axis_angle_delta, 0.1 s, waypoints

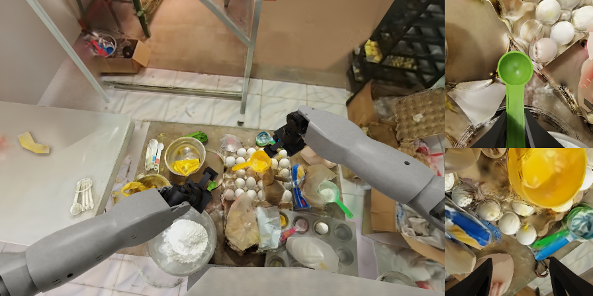R 526 -173 188, 0 -1 -100, 83 56 0, 53. L 357 132 153, 28 -27 -92, -63 -78 4, 16. Base. Head 0 64. Camera 161 62 952, 43 0 -90, 0 -100 0

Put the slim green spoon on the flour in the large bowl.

right position: 2.6 4.9 -0.2; rotation: 0.17 -0.19 0.97 3.2; gripper: 5.4
left position: -3.0 2.2 0.0; rotation: 0.03 -0.02 -1.00 12.3; gripper: 1.0
